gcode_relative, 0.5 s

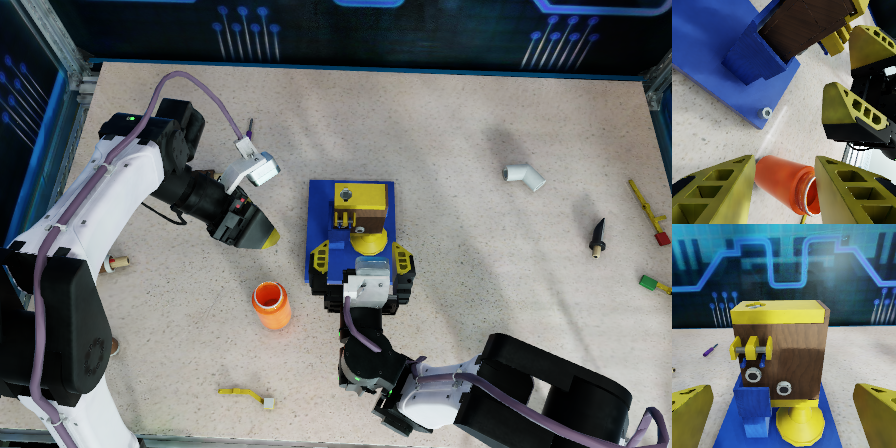R 321 5 132, 100 2 0, 2 -100 -1, 91. L 341 141 139, -13 -73 -67, -65 -45 61, 38. Camera 34 34 826, 43 1 -90, 4 -100 1

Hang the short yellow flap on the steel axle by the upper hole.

T1 G91 G1 X0.0 Y0.0 Z0.0 A0.0 B0.0 C0.0 S91.1
T2 G91 G1 X15.9 Y13.6 Z-12.2 A10.2 B10.1 C14.8 S28.0
